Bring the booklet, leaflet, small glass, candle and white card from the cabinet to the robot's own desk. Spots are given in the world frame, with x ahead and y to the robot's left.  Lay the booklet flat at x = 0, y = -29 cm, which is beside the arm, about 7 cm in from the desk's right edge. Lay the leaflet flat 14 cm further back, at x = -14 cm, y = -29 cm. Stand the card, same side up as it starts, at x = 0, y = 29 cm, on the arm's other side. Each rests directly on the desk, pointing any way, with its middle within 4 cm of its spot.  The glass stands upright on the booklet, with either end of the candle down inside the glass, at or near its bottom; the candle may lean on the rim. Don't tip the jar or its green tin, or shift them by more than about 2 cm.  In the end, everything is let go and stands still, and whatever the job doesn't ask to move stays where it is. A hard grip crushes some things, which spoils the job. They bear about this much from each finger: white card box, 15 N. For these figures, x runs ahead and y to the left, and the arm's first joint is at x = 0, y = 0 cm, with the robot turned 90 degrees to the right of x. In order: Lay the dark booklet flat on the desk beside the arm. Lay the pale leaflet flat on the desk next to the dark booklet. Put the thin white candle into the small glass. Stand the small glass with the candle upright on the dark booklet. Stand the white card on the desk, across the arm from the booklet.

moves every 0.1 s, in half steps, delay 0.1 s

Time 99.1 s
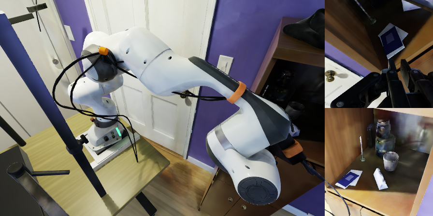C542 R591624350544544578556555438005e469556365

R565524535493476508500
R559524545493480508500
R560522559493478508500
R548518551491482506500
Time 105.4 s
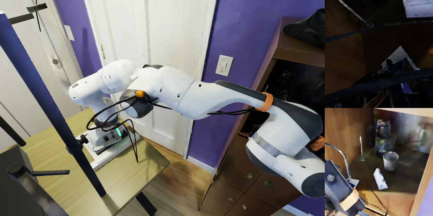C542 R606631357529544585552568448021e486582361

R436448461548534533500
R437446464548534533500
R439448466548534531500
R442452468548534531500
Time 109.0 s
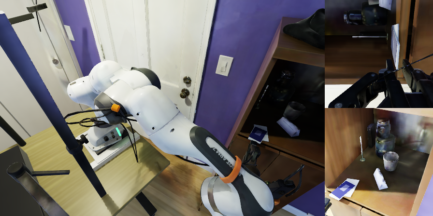C542 R592635347549499587500600501021e474579350

R539512528
R528510515
R519510504
R516510497498506500500
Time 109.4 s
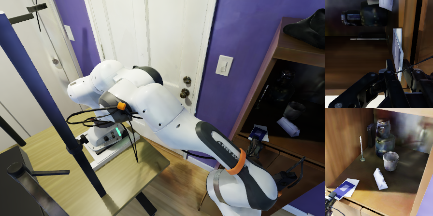C542 R595636352548499587500600501021e476579352

R513510493498506500500
R513510493498506500480
R509508496498504500480
R508506498498502500483
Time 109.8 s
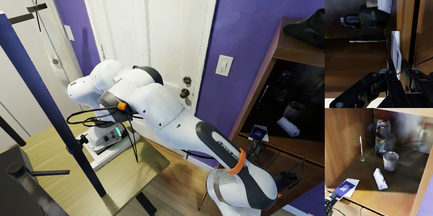C542 R596636351550499587500600501013e476579352

R504504501498500500493
R504502501
hold
hold
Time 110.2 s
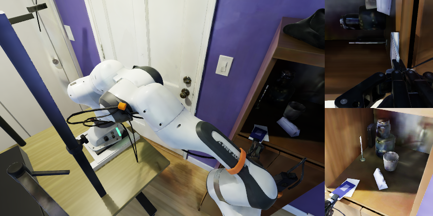C542 R597636351551500586500600500003e476579352

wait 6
R481484469
R463464442496502501498
R448462419
R434462412498500502498
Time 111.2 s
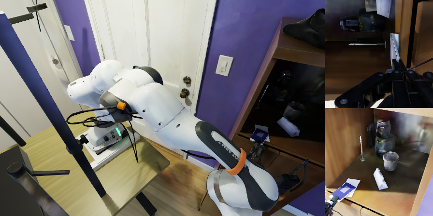C542 R596635345553502585500600498003e475579351

R429470419499498504498
R442480447
R449484462499494504498
R455486473499494504497
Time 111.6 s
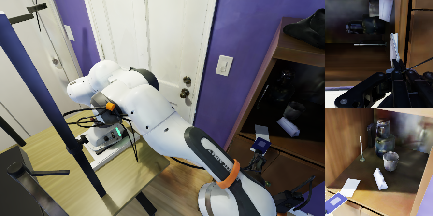C542 R589633333555503583499600497003e472578348

R458486476500494502497
R458486476500494502497
R458486478500492502497
R461488482500492502497
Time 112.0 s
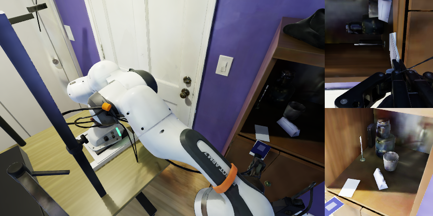C542 R587632329556505583498600495003e470578347

R464488485502492502497
R466490487502494502497
R467492489502494502497
R467494489502492502497
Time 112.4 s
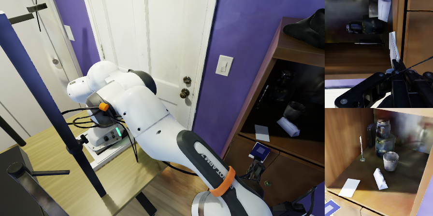C542 R585632326556506582498600495003e470578346

R470492492502492502497
R473492498502492502497
R475494499504492501497
R476494503504492501497
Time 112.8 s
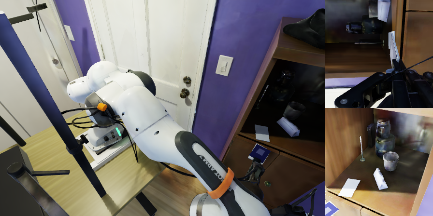C542 R584631325556506582498600494003e469578346

R476494503504492501497
R476494503504492501497
R482496500502494502497
R487496499
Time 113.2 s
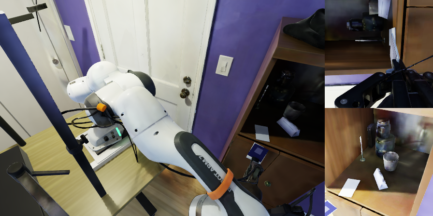C542 R582631325554506584497600495003e469579345

R496498499
hold
hold
R503500503
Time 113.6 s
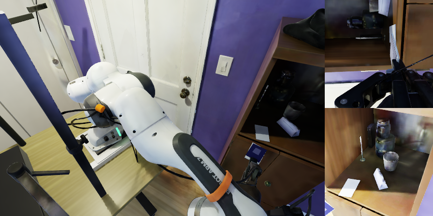C542 R581631325553506584497600496003e468579345

hold
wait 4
R497508503498500500497e500498500
R485530514492496502497e501492504
R466564532483488506497e500486508
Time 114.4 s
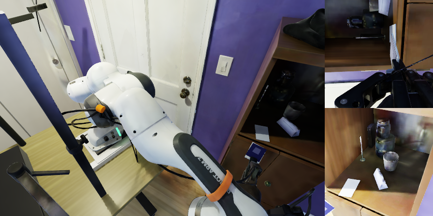C542 R581632326552506585496600495003e469579345

R440600552473480508497e501476514
R411632570465470510497e502464520
R381652583459462509497e502452528
R348662590453452508497e502438536
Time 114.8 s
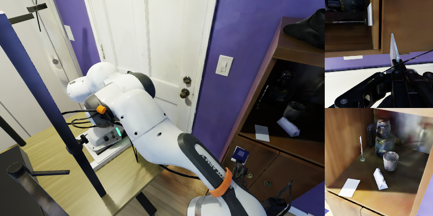C542 R571646332541519589492598483003e469579345

R313658589450444507497e499424543
R283642584454434504497e496414550
R258620575458426503497e493408555
R246596563465422499497e490408557
